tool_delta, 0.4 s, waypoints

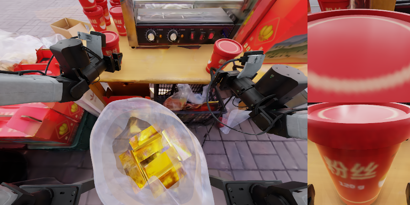R 289 293 324, -13 19 97, 99 -1 13, 97. L -183 285 405, 24 21 95, 97 -1 -24, 82. Camera 344, 1 87 49, 100 -1 0

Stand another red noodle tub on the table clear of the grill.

R513424457500504500501 L486421470509504498494
